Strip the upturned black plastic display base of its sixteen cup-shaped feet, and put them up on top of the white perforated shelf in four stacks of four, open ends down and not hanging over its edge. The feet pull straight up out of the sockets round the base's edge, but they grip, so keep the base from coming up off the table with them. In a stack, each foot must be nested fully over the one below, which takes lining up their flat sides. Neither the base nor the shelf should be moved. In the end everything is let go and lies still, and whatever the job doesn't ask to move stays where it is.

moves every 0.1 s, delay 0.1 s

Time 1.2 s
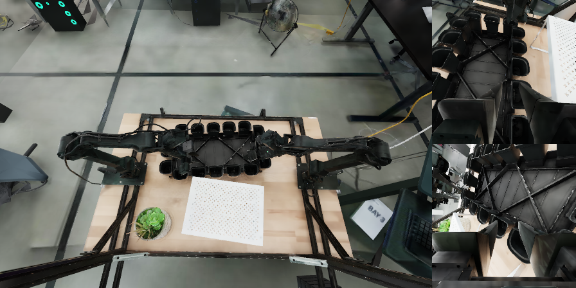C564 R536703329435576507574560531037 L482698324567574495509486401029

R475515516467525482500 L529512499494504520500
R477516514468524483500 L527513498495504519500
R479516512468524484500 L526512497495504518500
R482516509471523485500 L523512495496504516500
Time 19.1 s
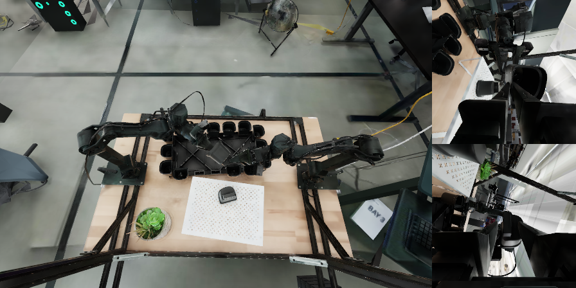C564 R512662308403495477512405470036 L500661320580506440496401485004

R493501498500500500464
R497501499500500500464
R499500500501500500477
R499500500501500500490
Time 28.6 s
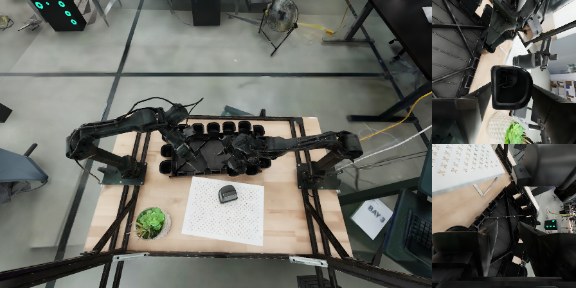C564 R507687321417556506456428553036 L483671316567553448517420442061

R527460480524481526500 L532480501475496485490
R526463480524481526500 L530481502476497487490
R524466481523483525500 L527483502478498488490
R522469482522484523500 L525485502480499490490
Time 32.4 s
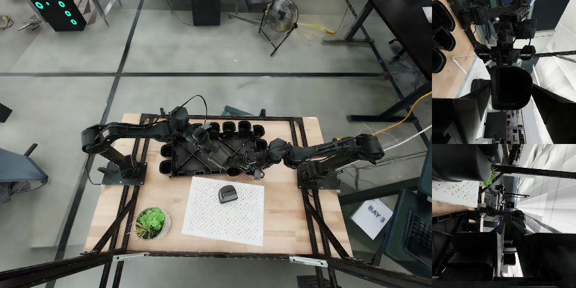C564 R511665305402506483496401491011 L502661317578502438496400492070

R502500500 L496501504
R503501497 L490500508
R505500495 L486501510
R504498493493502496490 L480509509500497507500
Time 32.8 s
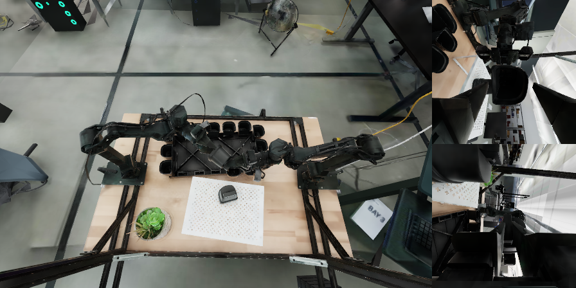C564 R511665304402506482496401491011 L500661320578502438495400492079

R503495491487503492490 L476516506500493512500
R502491488480505488490 L471525503501489519500
R501489488476506486490 L468530502502486523500
R500487486472508484490 L463534500504485528500
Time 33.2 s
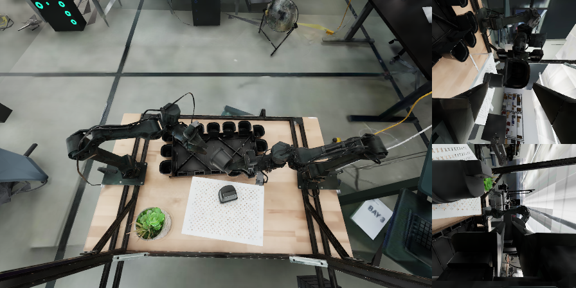C564 R512662300402516487482403516011 L488669322583522449520403491079

R500486485471509483490 L460537499504485530500
R500485483470509482490 L457539498505485532500
R500487483469509482490 L455541497506486534500
R500487482469510482490 L454540497506486535500
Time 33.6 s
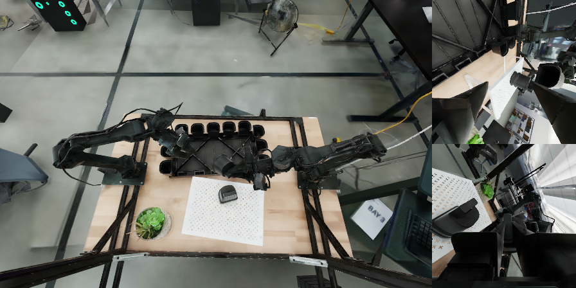C564 R512657294405530490469421552011 L473682322576556466556418490079

R500487482469511481490 L453539498506487536500
R500488482470510481490 L454537498506488535500
R500488482471510482490 L454536498507488535500
R501491482473510483490 L458532497507489532500
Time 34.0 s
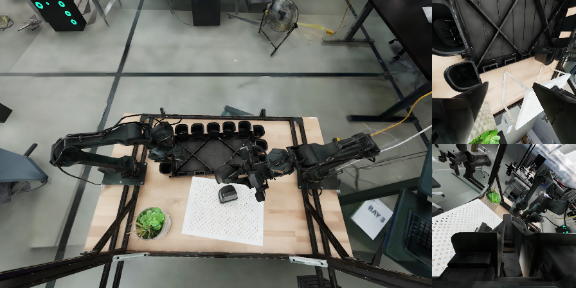C564 R512652288413547488466459584011 L454697321543589485590456495079

R501494483475509484490 L461529498507490530500
R500497486479508487490 L469523499505492525500
R500500487482506488490 L474519499504493522500
R500501492490503493490 L486510499503496512500
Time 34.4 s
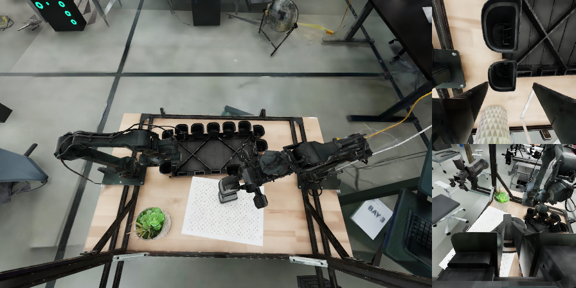C564 R511650282421558481474495596011 L439707321507600498600493505079

R500500497496501498490 L496503500501499504500
hold
hold
hold
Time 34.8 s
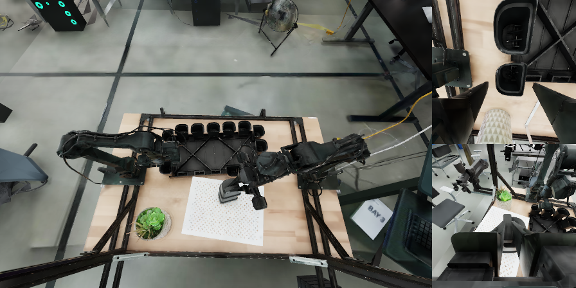C564 R511651280423560479475503597011 L437709321500600500600500507079

hold
R500502501 L500504499
R500505501 L500509499
R499513500 L500516499
R499518499 L501520500
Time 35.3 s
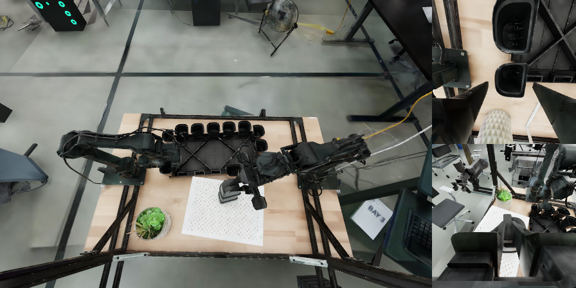C564 R511653280422560479476502597011 L437712321500600500600500506079

R499525498 L501518500
R499528498 L500513500
R499526499 L500507500500500500467
R500523500 L500503500500500500467
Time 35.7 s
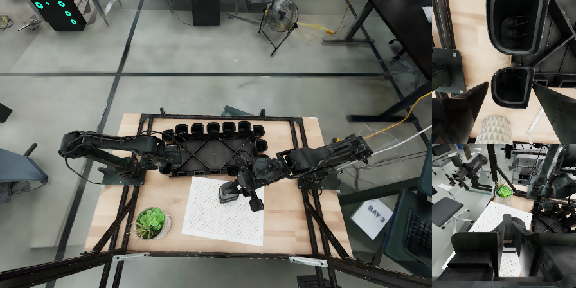C564 R511662280423560479475502597011 L437717321500600500600500506074

R500516499 L500502500500500500478
R500511499 L499501500500500500486
R499505499501500500526 L499501500500500500486
R499501500500500500526 L499501500500500500486
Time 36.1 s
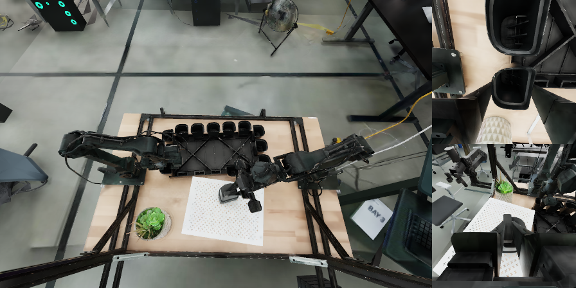C564 R511668280423560479475502597013 L437718321501600500600499507061

R500500500500500500521
hold
hold
hold
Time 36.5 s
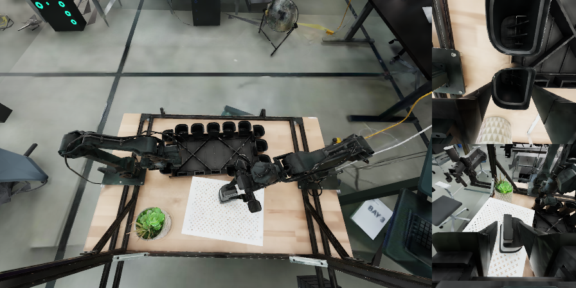C564 R511668280423560479475502597036 L437718321501600500600499507061

hold
R503495501
R506488502
R510479503
R513472504
R506480514501500497500
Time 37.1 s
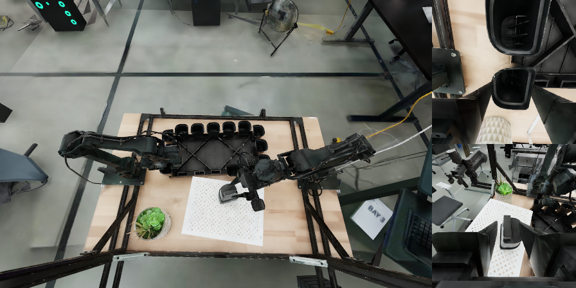C564 R514662281423560479475502597036 L437718321501600500600499507061

R498491523502499495500
R490508533503499492500
R485516538503498490500
R480528543504498488500
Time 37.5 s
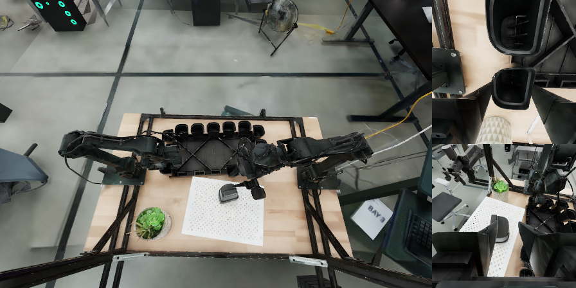C564 R513660291428567480475502597036 L437718321501600500600499507061

R478535544504498488500
R477545543504498488500
R476550542505497488500
R475553540505497488500
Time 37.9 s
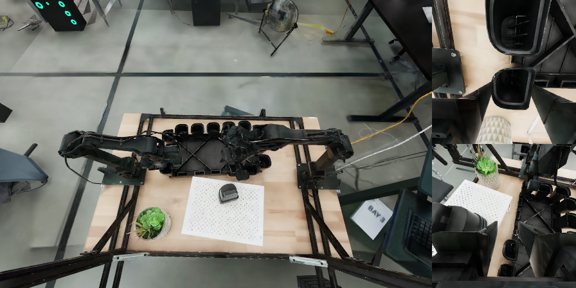C564 R504678311443580482472502596036 L437718321501600500600499507061

R475556538505497488500
R477558534505498489500
R478560532506498489500
R479559529505498491500
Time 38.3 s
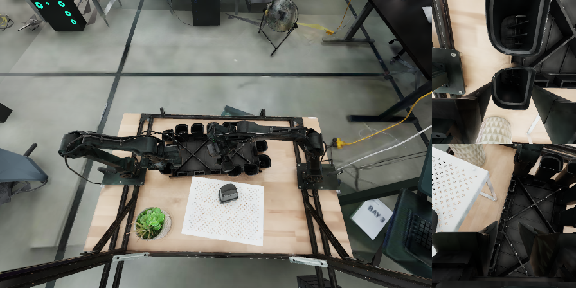C564 R497699324456589484469502595036 L437718321501600500600499507061

R481559527504498492500
R485554521504498494500
R487550517504499496500
R492540508
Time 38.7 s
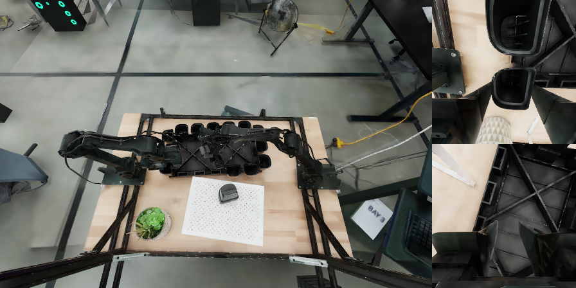C564 R491722334467594488467500594036 L437718321501600500600499507061

R496531503
R500521500
R500514500
R501509500500500499500
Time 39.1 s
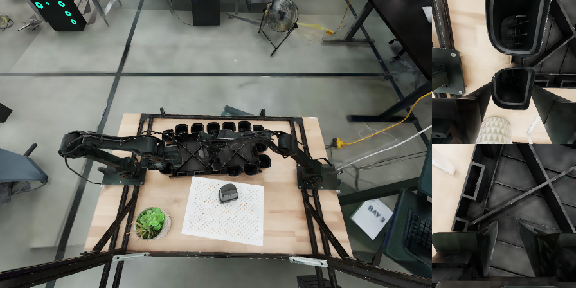C564 R490733336467594489467499594036 L437718321501600500600499507061

R503509500500500498500
R506512500500500496500
R510518499499500494500 L500500500
R509517499499500495500 L500497500
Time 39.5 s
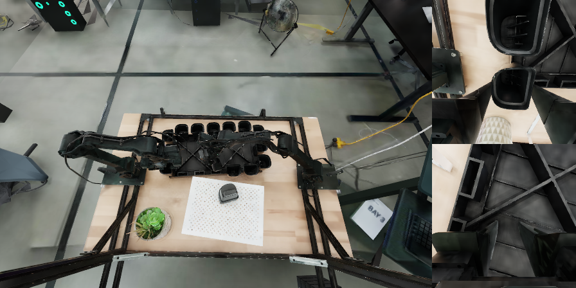C564 R490735336468594489467500594036 L437718321501600500600499507061

R508516499499500496500 L500494500
R507514499500500496500 L501487500
R506512498500500496500 L500482500
R505510499500500497500 L500476500
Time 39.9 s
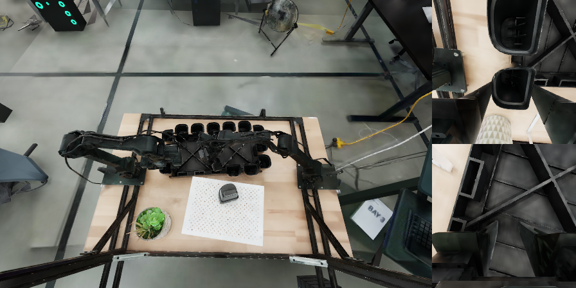C564 R490735336468594489467500594036 L437715321500600500600500507062

R504509499 L500472500
R499497500500500501500 L499471500
R494486500500500504500 L499470500
R497477500 L504469501503500495490
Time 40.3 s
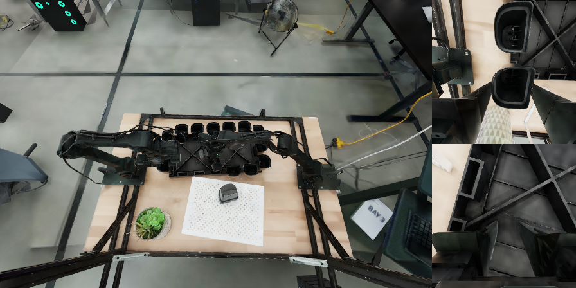C564 R490735336468594489467500594036 L437704321500600500600500507062

R499467501 L508469502506501490490
R499458499495504505500 L513470503509501484490
R500457496490509509500 L516471505510501481490
R500454495485514515500 L519471505512501478490
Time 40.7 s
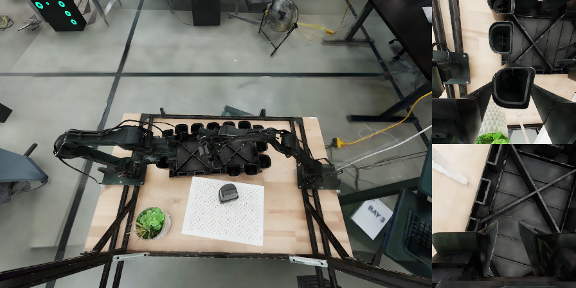C564 R489722335463592487469502595036 L441693321516598508599484505062

R500453494483517518500 L521470505513501476490
R500451492480519520500 L522470506513501475490
R500449492478520521500 L523471506513500474490
R502449492477520523500 L523471505514500474490
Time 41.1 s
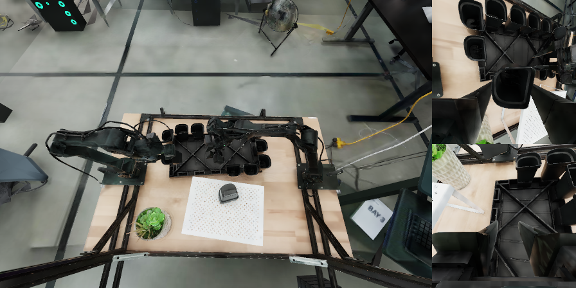C564 R489700333433571480495523597036 L451680323552582524585448496062

R502449492476520524500 L523471505515500473490
R503450493475520525500 L522471505514499474490
R504449493475520525500 L521472504514498475490
R505451493474519525500 L520472502514497475490
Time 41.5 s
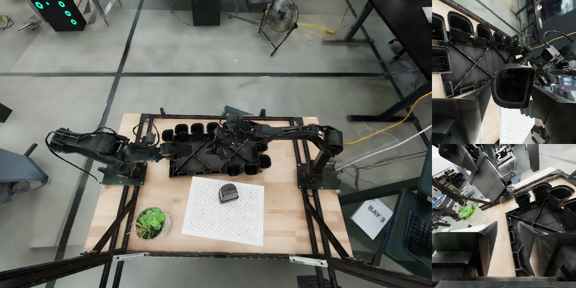C564 R489683330410541485508549587036 L459670324575556536564424486061

R506452495474519526500 L518474502513497476490
R507457496474518526500 L516474501512496477490
R507459497474517526500 L515475501511495479490
R507464498476515524500 L512478499510496482490
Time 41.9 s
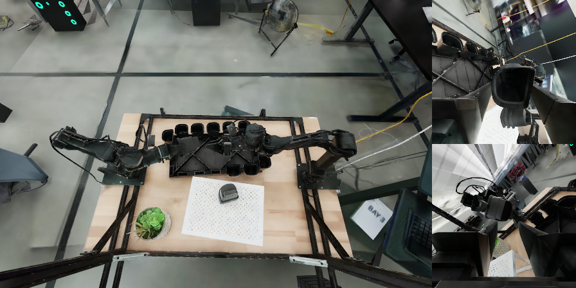C564 R491663328400498507503580560036 L467659324587517547533410472061

R507468498478514523500 L510480499509496483490
R506474499482511519500 L508485499507496487490
R505480499484509516500 L506488499506497490490
R503490500491505508500 L503493499503499494490
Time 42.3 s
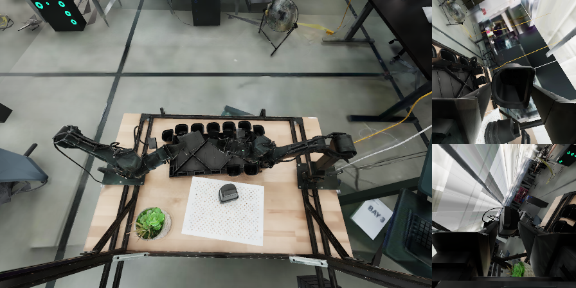C564 R493652327406476525488590542036 L471653324586497551518408464061

R501496500497502503500 L501497500
hold
hold
hold
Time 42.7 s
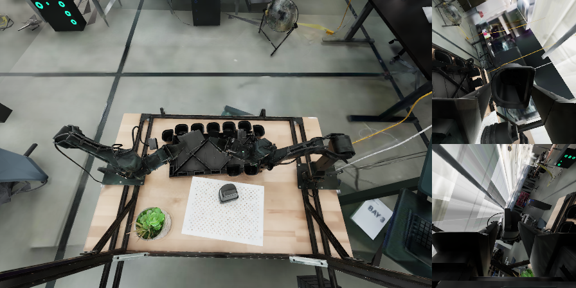C564 R494651327409472530485591538036 L471652323585493552515408463061

hold
R494499501
R488496503499499500500
R481494506
R477493507499499500500
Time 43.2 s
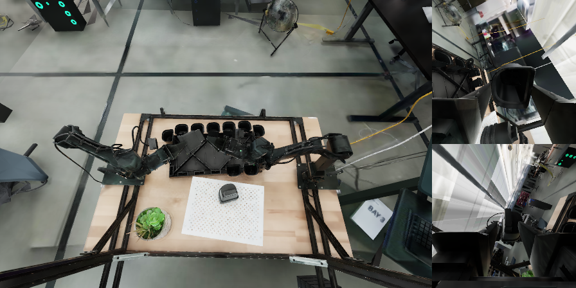C564 R490650328408473529485591537036 L471651323585493552515408463061

R481495505
R486497504
R493499503500500500464
R497499501500500501464
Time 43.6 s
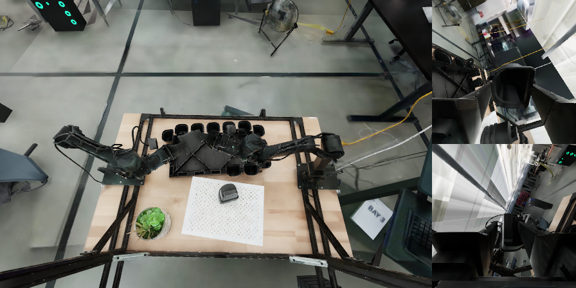C564 R483648330408473529484592537024 L471651323585493552515408463061

R500500500500500500477
R500500500500500500490
R499500500500500500490 L500500500500500500519
R499500500499500500490 L500500500500499500519
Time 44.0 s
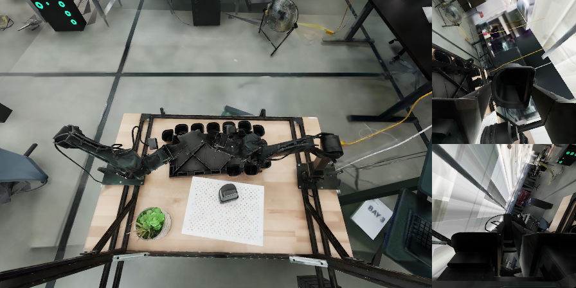C564 R483648330408473529484592537011 L471651323585493552515408463063

R501500501 L497501499500499500515
R502500501 L495500497
R504499503 L489501494
R505499504 L485502491
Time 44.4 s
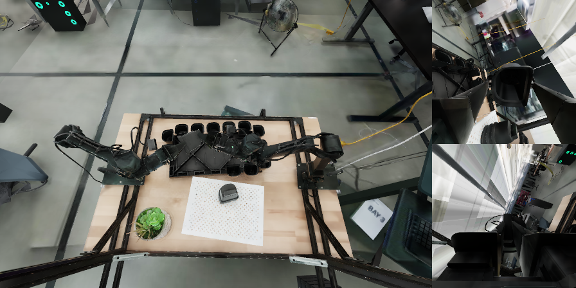C564 R483648330408473529484592536011 L470651322585493552515408463079

R511500498505498496490 L487508497503503506500
R516499492510496492490 L490514505507507512500
R520498484516493488490 L495520513511510520500
R522497480518492486490 L498525517512512524500
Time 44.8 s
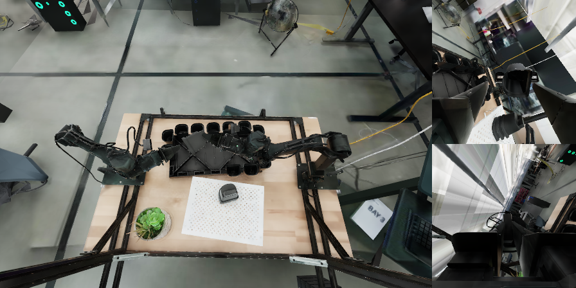C564 R488647328405478523489590543011 L465655323589500547523413456079

R521497475521490484490 L501528524512512528500
R520497472522490484490 L504531527512513531500
R519496468524488484490 L507535531511515534500
R518496466524488484490 L508538534510517535500
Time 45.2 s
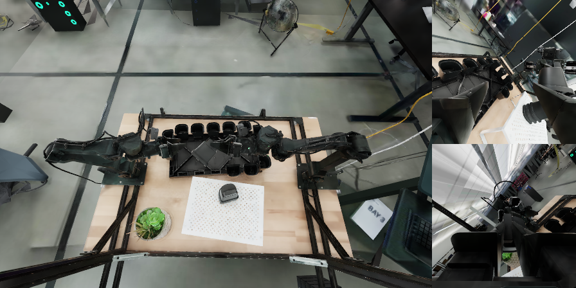C564 R496646318400497505501575566011 L466666333590528533543435438079

R518496466525487485490 L509540539509519536500
R518496464525486485490 L509540541508520535500
R516498465525486485490 L508539544507521534500
R516497465524486486490 L508540545506522534500
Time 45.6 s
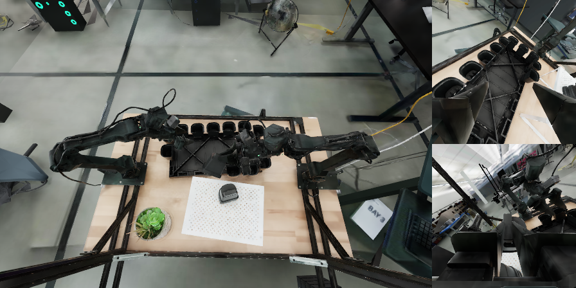C564 R503644304403521488500549587011 L471683348573566516548467418079

R515499467523486487490 L506538545505522532500
R514500468523486488490 L506538543504522531500
R513502471521487489490 L504534540503521528500
R513503473519488490490 L504531537503520526500
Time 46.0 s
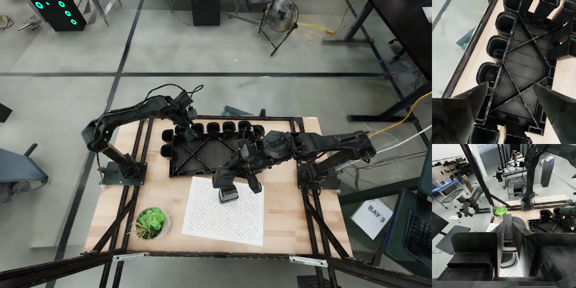C564 R508643290413544479487521597011 L475699365541591503528491405079

R510504478515490491490 L503524530503517521500
R508505482513491493490 L502519525502514517500
R504504491507495496490 L500511513501508510500
R501501497 L500504504501503503500
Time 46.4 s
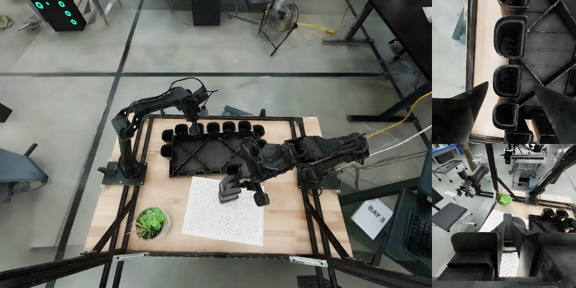C564 R512644281422559477475505597011 L476708376516599500508499400079

hold
hold
hold
hold
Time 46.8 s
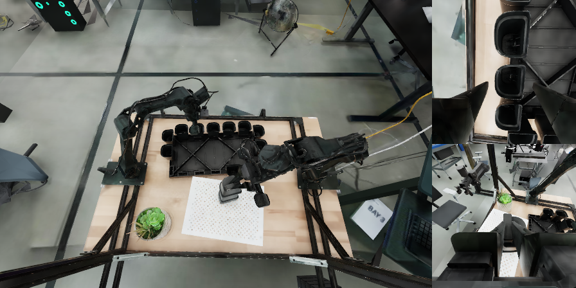C564 R512644281423559477475504597011 L476709376515599500506500400079

R500503500 L500505500
R501506501 L500508501
R500514500 L499515501
R499519500 L500519501
R499524499 L500517501
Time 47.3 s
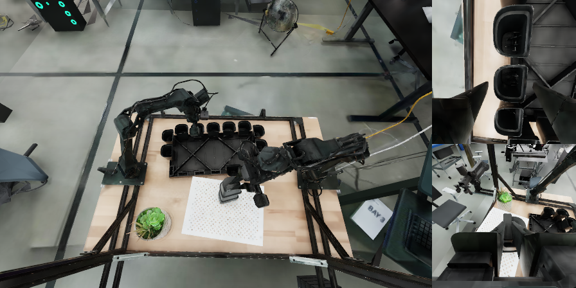C564 R512648281423560477475504597011 L476713376515599501507500400079

R500526498 L500513501
R500525499 L500507500500500500467
R499524499 L500503500500500500467
R500517500 L500501500500500500478
